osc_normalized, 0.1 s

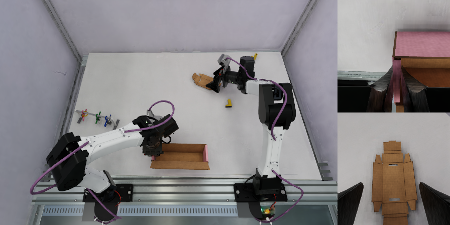R 535 -157 56, 48 82 -31, 86 -50 0, 85. L 144 119 66, 24 4 -97, -2 -100 -5, 8. Camera -167 21 946, 50 4 -87, 0 -100 -4

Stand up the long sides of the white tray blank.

[0.000, 0.000, 0.000, 0.000, 0.000, 0.000, -0.99, -0.003, -0.001, -0.002, 0.000, 0.000, 0.000, 1.00]
